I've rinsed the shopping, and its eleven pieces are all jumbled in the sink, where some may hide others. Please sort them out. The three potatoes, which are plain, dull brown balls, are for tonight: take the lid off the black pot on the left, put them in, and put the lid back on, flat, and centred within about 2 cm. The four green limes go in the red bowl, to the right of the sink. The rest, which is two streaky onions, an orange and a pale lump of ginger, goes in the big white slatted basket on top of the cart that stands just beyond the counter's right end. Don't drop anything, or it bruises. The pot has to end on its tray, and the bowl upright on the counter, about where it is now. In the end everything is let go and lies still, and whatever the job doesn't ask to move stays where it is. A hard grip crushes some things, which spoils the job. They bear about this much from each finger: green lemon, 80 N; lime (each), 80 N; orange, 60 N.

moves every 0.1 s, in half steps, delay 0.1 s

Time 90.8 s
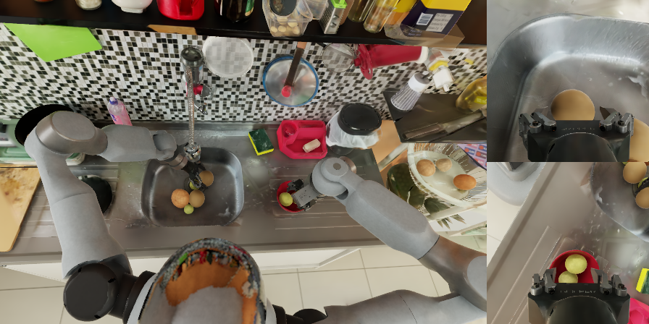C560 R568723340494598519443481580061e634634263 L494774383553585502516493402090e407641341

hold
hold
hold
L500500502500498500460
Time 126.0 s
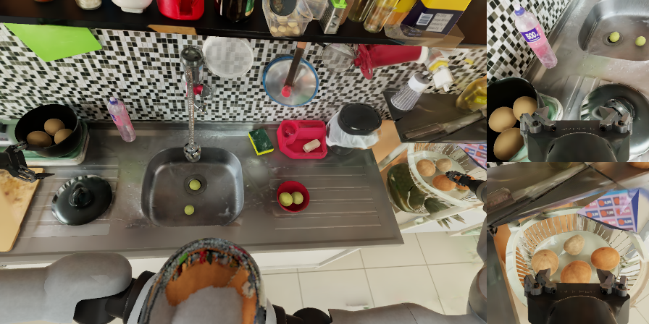C560 R719704364531573561590498457080e636633253 L368713363544576548549525416088e369619251

L528536422506460470500
L530536424506460470500
L532534428506460470500
L532532430506462470500e531492442
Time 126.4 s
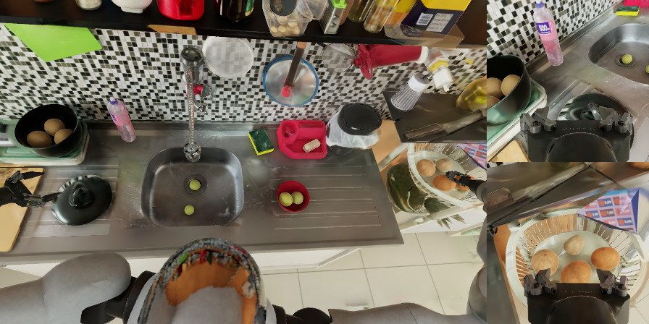C560 R719704364531573561590498457080e636633253 L371719348541563565576515437088e375617234

L529526442507468476500e526494457
L523524451503474480500
L518514469503482484500
L511510479503486490500
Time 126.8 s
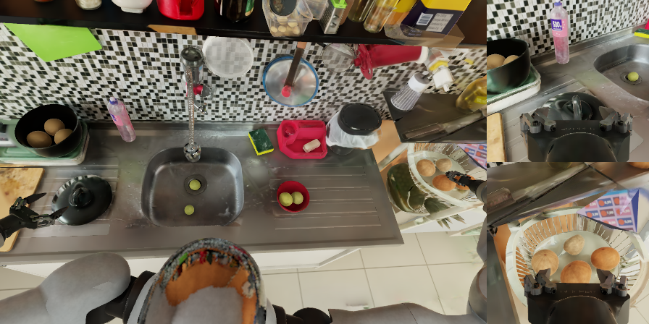C560 R719704364531573561590498457080e636633253 L375724337535554576590504456088e380616225

L506504492502492496500
L504502496
hold
hold
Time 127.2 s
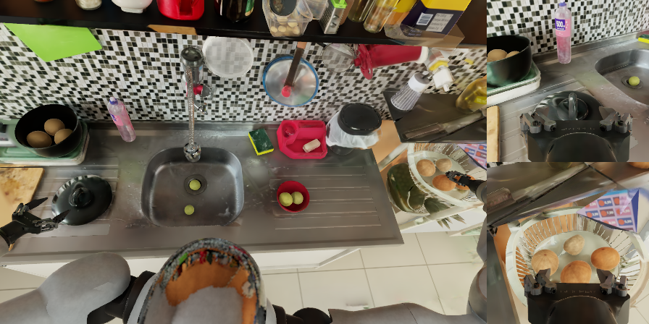C560 R719704364531573561590498457080e636633253 L376725335534553578592501460088e381617223

hold
L505506510500500500460
L509512520500500500460
L520522535500502500467
L524530547500504500485
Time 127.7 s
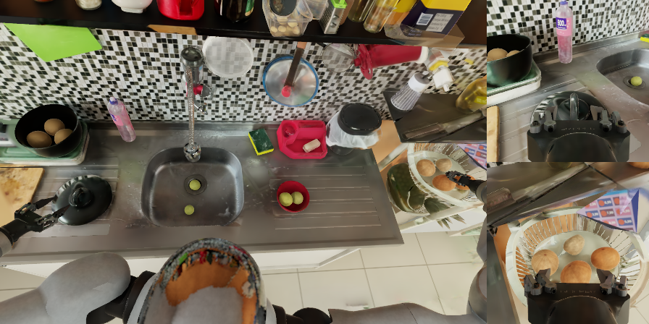C560 R719704364531573561590498457080e636633253 L377727338533553578592502460055e380618225

L527532549500504498495
L522530547
L516526539
L516522533
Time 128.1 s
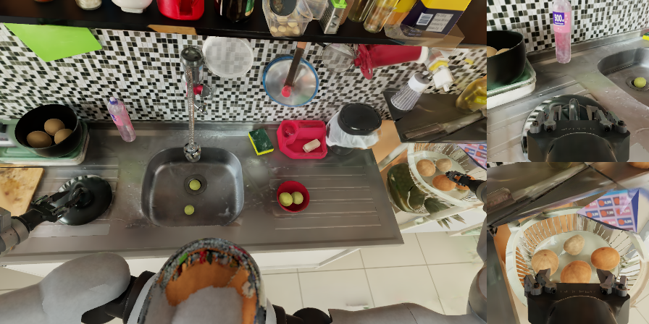C560 R719704364531573561590498457080e636633253 L381733347534553578591501459045e374623231

L511516523
L507512518
L503506510
L500502504
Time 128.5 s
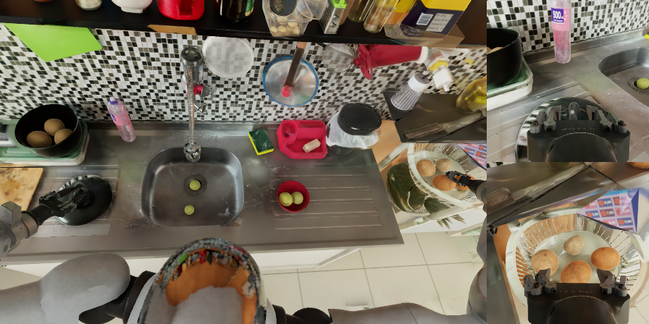C560 R719704364531573561590498457080e636633253 L384736352535553578591501459045e371625235

hold
hold
L500500500500500502460
L500500500500500500460
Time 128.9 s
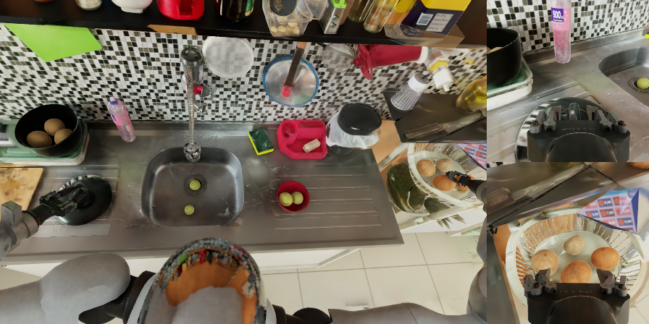C560 R719704364531573561590498457080e636633253 L384736352534553578591501459040e371626235

L502500500500500500467
L500500500500500500485
L500500500500500500485
L500500500500500500485
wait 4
L500492500
L500482500
